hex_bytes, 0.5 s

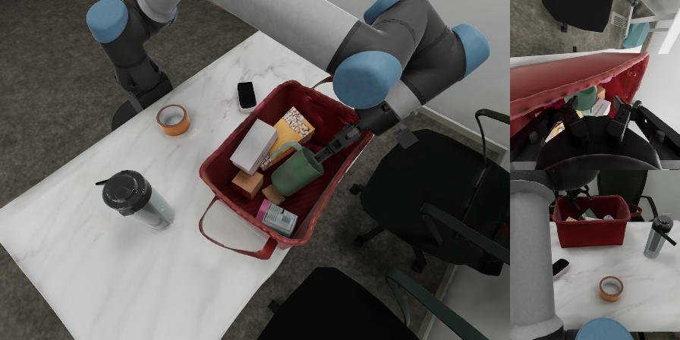R 149 446 263, -66 70 -28, -46 -66 -59, 72. Camera 603, -1 89 45, 100 1 0

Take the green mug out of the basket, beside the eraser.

7FB800849813803813AEE
